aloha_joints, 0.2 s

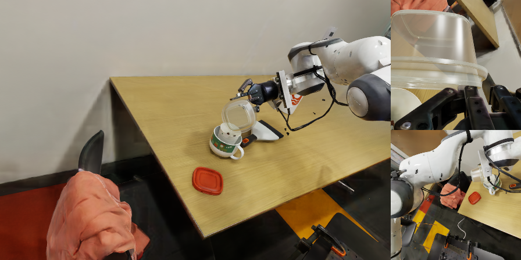R joints -10 58 -36 -77 91 77 -4, 679 -167 234, 33 88 -34, 71 0 70, 14. Camera 278 624 683, 45 -68 -58, -67 -68 28
[-0.181, 1.011, -0.636, -1.338, 1.583, 1.338, -0.067, 0.16]

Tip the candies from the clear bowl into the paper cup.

[-0.248, 1.099, -0.584, -1.240, 1.638, 1.311, -0.001, 0.00]
